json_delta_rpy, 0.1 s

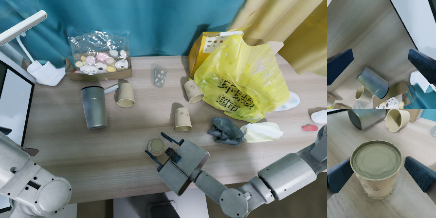R 384 32 54, 63 58 -52, 68 -73 1, 79. L 412 429 178, 2 1 -100, 64 77 2, 94. Camera 312 75 704, 30 -12 -94, -10 -99 10

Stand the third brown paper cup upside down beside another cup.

{"right": {"position": {"x": 0.1, "y": 0.2, "z": 2.9}, "rotation": {"roll": -1.4, "pitch": 1.9, "yaw": -0.2}, "grip": 0.83}}
